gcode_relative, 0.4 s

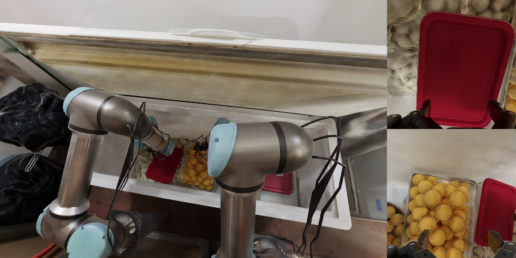R 425 5 428, -28 30 -91, 6 95 30, 88. L 400 294 310, -46 -7 -88, -4 -99 10, 87. Camera 182 -47 1456, 36 12 -92, 15 -99 -7

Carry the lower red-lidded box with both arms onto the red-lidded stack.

T1 G91 G1 X-3.1 Y20.3 Z-11.4 A0.2 B0.7 C-0.9 S87.6
T2 G91 G1 X0.6 Y4.9 Z-2.8 A-2.1 B0.2 C0.0 S87.6
